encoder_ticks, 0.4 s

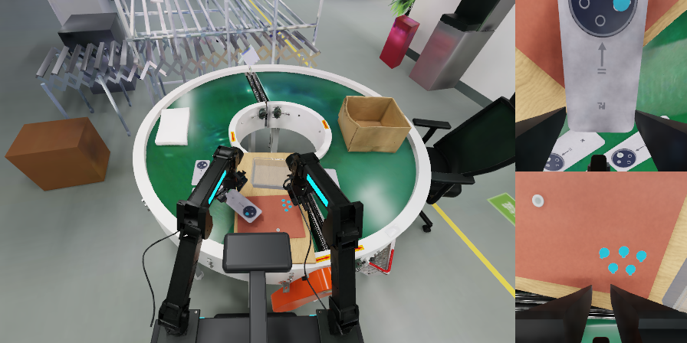R joints 16 125 113 -77 1 89, 411 -148 115, 0 0 -100, 97 26 0, 19. L joints -17 139 135 -86 1 -65, 446 111 112, 2 0 -100, -74 67 -1, 73. Camera -104 27 922, 64 -2 -76, -1 -100 2
2224,3465,3330,1168,2057,3065,19,1853,3624,3584,1072,2058,1307,73

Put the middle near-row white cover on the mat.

2224,3465,3330,1168,2057,3065,20,1807,3636,3616,1046,2051,1028,59
